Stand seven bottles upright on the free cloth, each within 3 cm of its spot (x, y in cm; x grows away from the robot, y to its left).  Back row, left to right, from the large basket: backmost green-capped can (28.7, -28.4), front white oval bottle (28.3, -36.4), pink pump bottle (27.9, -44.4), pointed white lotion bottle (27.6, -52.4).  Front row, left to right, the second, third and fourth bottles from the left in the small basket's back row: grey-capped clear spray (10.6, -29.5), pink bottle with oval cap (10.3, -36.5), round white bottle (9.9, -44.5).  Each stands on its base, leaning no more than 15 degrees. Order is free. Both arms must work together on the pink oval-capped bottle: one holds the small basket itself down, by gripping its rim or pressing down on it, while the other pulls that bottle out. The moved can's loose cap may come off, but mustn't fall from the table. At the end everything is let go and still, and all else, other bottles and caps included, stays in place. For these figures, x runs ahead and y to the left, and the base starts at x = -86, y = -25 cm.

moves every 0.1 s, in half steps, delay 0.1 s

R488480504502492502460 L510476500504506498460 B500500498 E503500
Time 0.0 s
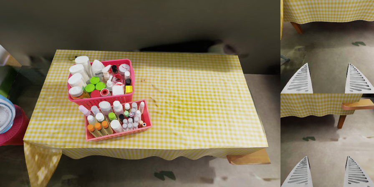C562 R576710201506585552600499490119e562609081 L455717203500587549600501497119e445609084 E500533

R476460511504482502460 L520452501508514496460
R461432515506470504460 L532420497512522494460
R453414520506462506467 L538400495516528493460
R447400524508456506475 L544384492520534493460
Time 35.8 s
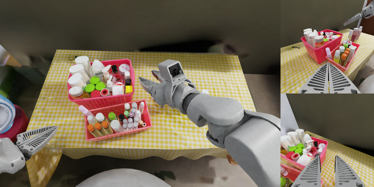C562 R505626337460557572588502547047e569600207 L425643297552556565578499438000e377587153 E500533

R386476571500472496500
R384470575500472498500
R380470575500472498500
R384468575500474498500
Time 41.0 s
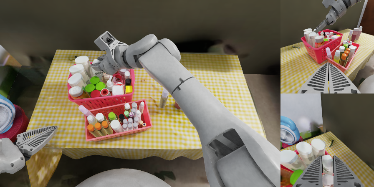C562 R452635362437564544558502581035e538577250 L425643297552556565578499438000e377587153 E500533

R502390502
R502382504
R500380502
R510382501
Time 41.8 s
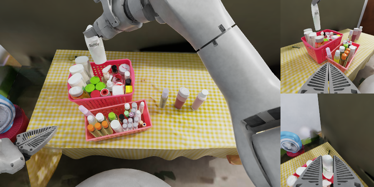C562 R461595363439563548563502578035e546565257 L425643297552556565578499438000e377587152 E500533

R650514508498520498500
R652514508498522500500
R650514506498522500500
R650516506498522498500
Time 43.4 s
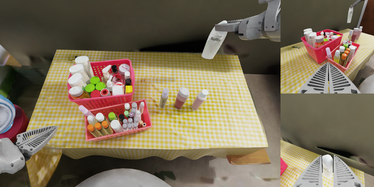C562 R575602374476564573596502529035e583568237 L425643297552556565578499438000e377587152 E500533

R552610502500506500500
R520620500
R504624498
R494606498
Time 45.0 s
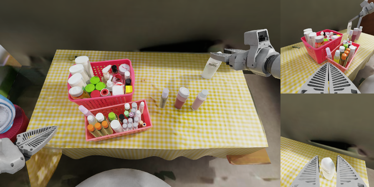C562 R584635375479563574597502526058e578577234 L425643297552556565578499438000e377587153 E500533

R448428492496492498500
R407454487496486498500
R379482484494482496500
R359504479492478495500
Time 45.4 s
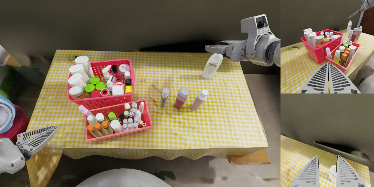C562 R571624373475566571595500532059e580575234 L425643297552556565578499438000e377587153 E500533

R355506480492478495500
R359502483494478496500
R359502483494478496500
R361502483492478495500
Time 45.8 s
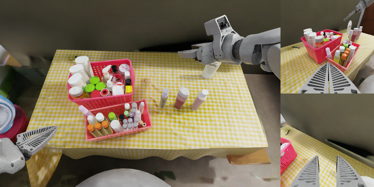C562 R542626368467570563588500547059e575577237 L425643297552556565578499438000e377587153 E500533

R359500485492478495500
R359494487494480496500
R357494485494480496500
R355498484494478496500
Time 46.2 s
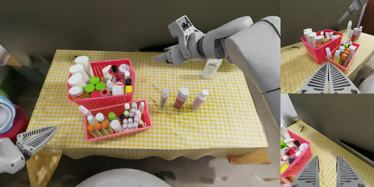C562 R518628365462574555581499558059e567576243 L425643297552556565578499438000e377587153 E500533

R357496485494478496500
R357496485494478496500
R357496485494478496500
R369494488494480498500
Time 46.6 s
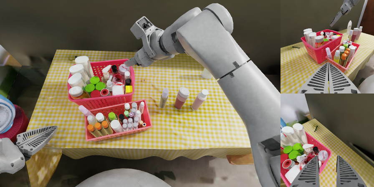C562 R490630360457578545572499570059e554573251 L425643297552556565578499438000e377587153 E500533

R378490490496482498500
R410490495498486498500
R436490497500490500500
R462494499
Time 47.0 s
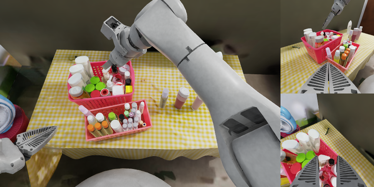C562 R468630357454581536563501578059e540568256 L425643297552556565578499438000e377587153 E500533

R474498498500496498500
R488500501
R494496504
hold
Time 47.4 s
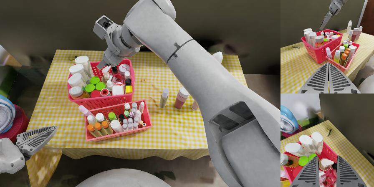C562 R463630357454582534560501580059e536566257 L425643297552556565578499438000e377587152 E500533

hold
hold
R498518500
R498536498500496500500
R500544496
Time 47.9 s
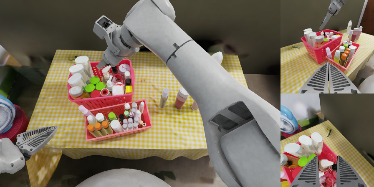C562 R462631357453581535560500580059e535566257 L425643297552556565578499438000e377587152 E500533

R500540496
R498536496
R500534498
R500520500
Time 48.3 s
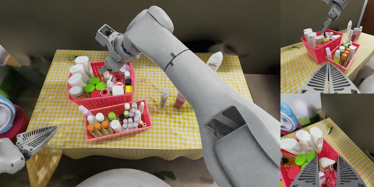C562 R462638357453581534559501581059e534568256 L425643297552556565578499438000e377587152 E500533

R500510500
R502504500
hold
hold
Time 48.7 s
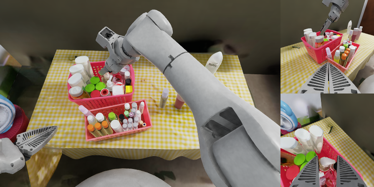C562 R462640357453581534559501581059e534568256 L425643297552556565578499438000e377587152 E500533

hold
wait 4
R500500500500500500495
R500500500500500500495
R500500500500500500491
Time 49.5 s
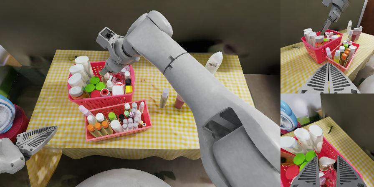C562 R462640357453581534559501581056e534569256 L425643297552556565578499438000e377587152 E500533

R500500500500500500491
R500500500500500500491
R500500500500500500491
R500500500500500500495
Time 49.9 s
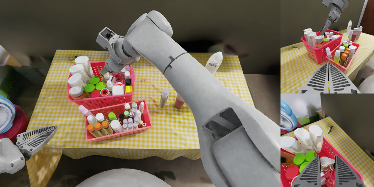C562 R462640357453581534559501581047e534569256 L425643297552556565578499438000e377587152 E500533

R500500498500500500495
R500470498500500500495
R500442500500500500506
R500412502
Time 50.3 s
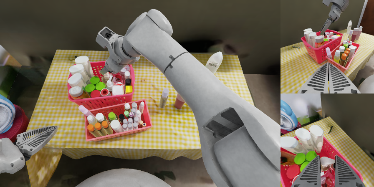C562 R463638357453582534559500581047e535568256 L425643297552556565578499438000e377587152 E500533

R498398500
R496394500
R496394500
R496392500
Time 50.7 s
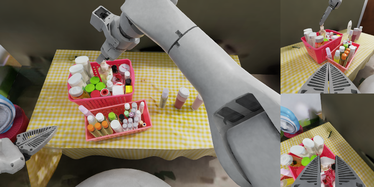C562 R463622357454582534559500581047e536562259 L425643297552556565578499438000e377587152 E500533

R496392500
R526402504500508502500
R554412508500514502500
R599448516500526502500
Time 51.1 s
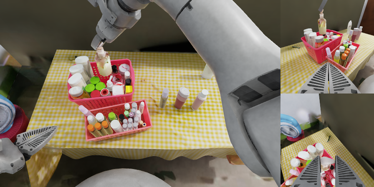C562 R466601358454582535561500579047e539553262 L425643297552556565578499438000e377587152 E500533

R627478520500532502500
R643508516496536500500
R655506523498538498500
R662494529500540498500e588482481
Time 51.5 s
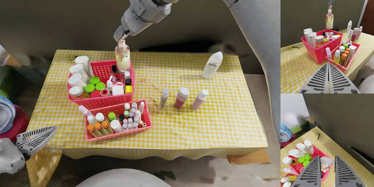C562 R488598362462581544577502564047e552551262 L425643297552556565578499438000e377587152 E500533

R661496525500538498500
R650494526502536500500
R645502522500536500500
R645510516498536500500
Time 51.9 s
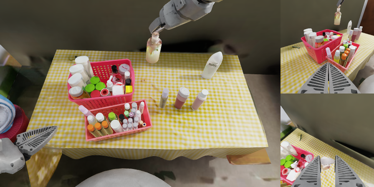C562 R518597368475581554591500541047e565550258 L425643297552556565578499438000e377587152 E500533

R645508516498536500500
R639518513498534502500
R633524515498534502500e529494484
R615548517500530502500e530504482
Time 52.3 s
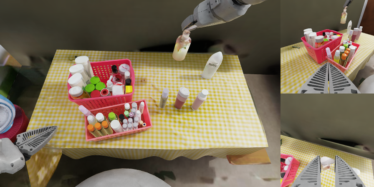C562 R543598372488581557598500521047e570551256 L425643297552556565578499438000e377587152 E500533

R605560520502528500500
R565590509500518502500
R536612501498510502500
R514616499
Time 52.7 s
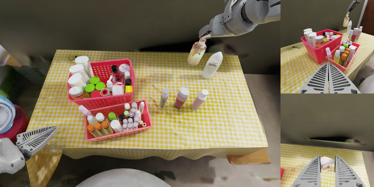C562 R564614376499581558600500502047e574555252 L425643297552556565578499438000e377587153 E500533

R504616498
R494598498
R494582498
R494552502
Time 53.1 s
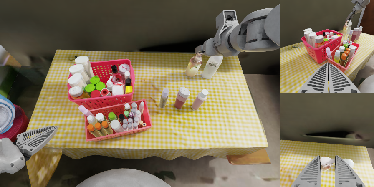C562 R566635376500582558600500500047e573563249 L425643297552556565578499438000e377587153 E500533

R494532500
R494512502
R494504502
R494500500
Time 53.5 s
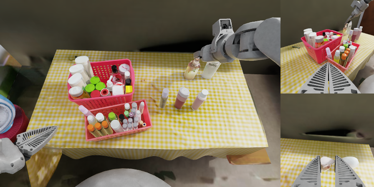C562 R566641376499581558600501500047e572565248 L425643297552556565578499438000e377587153 E500533

R494500500
R494500500
R494500498
R496500498
R496500498
hold
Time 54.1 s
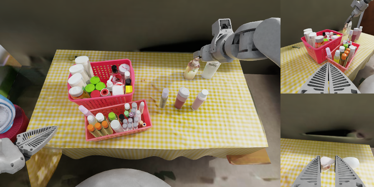C562 R565641377499581558600501500047e571566248 L425643297552556565578499438000e377587153 E500533

hold
R498496498500500500514
R498490498500500500511
R500468500500500500506
R502446500
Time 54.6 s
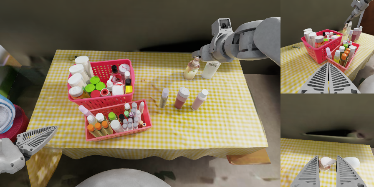C562 R565640376499582558600501501057e572565248 L425643297552556565578499438000e377587153 E500533

R490414501502498500500
R478394496
R433418485502490500500
R394450473502482500500
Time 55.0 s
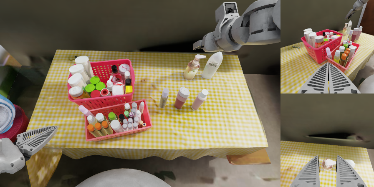C562 R562626375498582558600501501057e574561249 L425643297552556565578499438000e377587153 E500533

R370484464500478500500
R365500461500478500500
R357504458502478500500
R357504458502478500500
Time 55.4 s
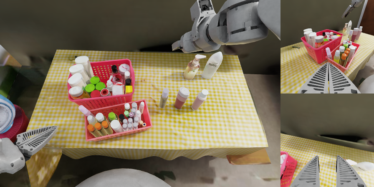C562 R536620368489581558599501516057e572564248 L425643297552556565578499438000e377587153 E500533

R357504458500478500500
R357502460500478500500e473510508
R355502460502478502500e471506510
R358486473506480502500
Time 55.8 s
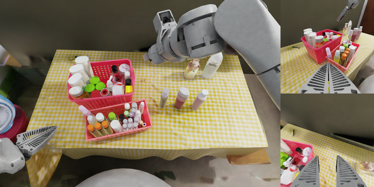C562 R508622359481581555595501532057e566568249 L425643297552556565578499438000e377587153 E500533

R354490468504480502500
R350492464502480502500
R352492464502480502500
R352492464504478502500e446492520
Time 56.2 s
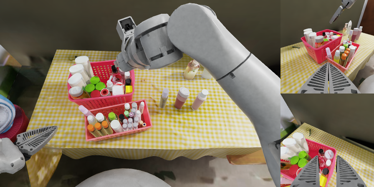C562 R480622351473580553590501545057e557570252 L425643297552556565578499438000e377587153 E500533

R356492468504478502500e444488520
R358482475504480502500
R368484475504482502500
R380488474504484502500
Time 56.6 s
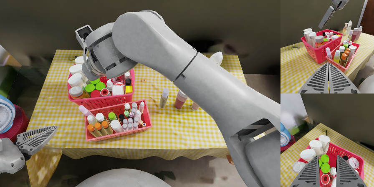C562 R453622343465580549582501558057e545569255 L425643297552556565578499438000e377587153 E500533

R415490483504490502500
R443490491502492502500
R466492499
R476490502
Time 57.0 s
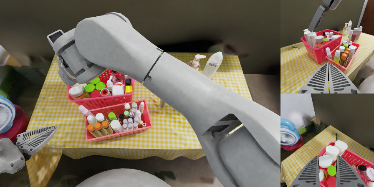C562 R438622339460579547577501564057e536567256 L425643297552556565578499438000e377587153 E500533

R488492503e502490506
R496494506e510490505
R501488510
R500492506
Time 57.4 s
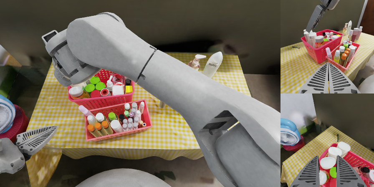C562 R435622338460579547577501564057e535566257 L425643297552556565578499438000e377587153 E500533

R500496504
R500496504
R500496504
hold
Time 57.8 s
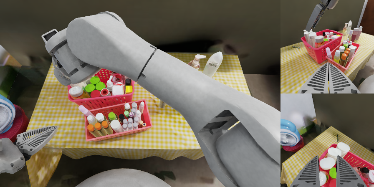C562 R435621339460579547577501564057e536566257 L425643297552556565578499438000e377587153 E500533

hold
hold
hold
R500518498500498500513
R500536494500498500513
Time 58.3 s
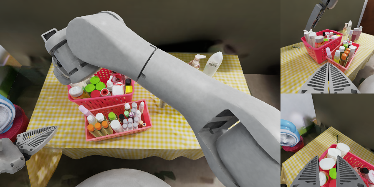C562 R435621339460578547577501564057e536566257 L425643297552556565578499438000e377587153 E500533

R504540496502500500508
R502538496
R500534498
R500530500
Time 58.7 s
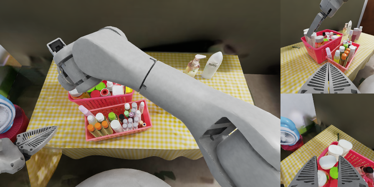C562 R435628338459578548577501564069e537569256 L425643297552556565578499438000e377587153 E500533

R502518500
R502508500
hold
hold
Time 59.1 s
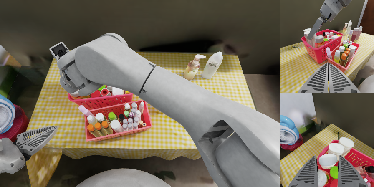C562 R435631338459578547577501564069e537570255 L425643297552556565578499438000e377587153 E500533

hold
R502502500500500500495
R500502500500500500495
R500500500500500500491
R500500500500500500491
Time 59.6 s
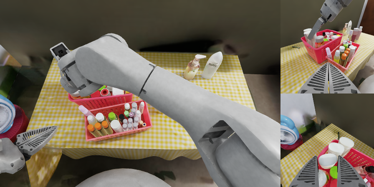C562 R435631338459578547577501564065e537570255 L425643297552556565578499438000e377587153 E500533

R500500500500500500491
R500500500500500500491
R500500500500500500495
R500500500500500500495
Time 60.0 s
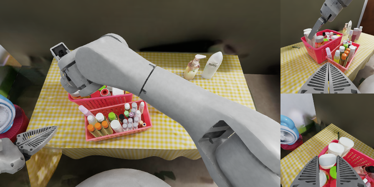C562 R435631338459578547577501564057e537570255 L425643297552556565578499438000e377587153 E500533

R500470500500496500495
R500442500500492500506
R500416500500490500500
R500410500500490500500
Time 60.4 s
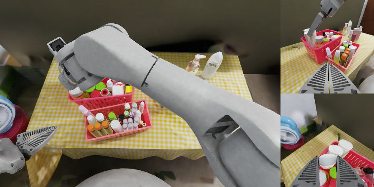C562 R435625338458578546575501567057e538567257 L425643297552556565578499438000e377587153 E500533

R500406502500490500500
R500408500500488500500
R500408502502488500500
R502408502502490500500
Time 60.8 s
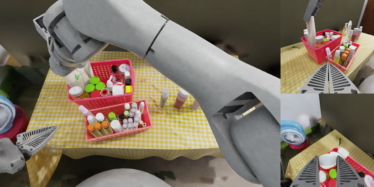C562 R435608338454578542569501572057e538557261 L425643297552556565578499438000e377587153 E500533

R527412508500490500500e528424520
R551418516500490498500e549418518
R599438542
R628464552
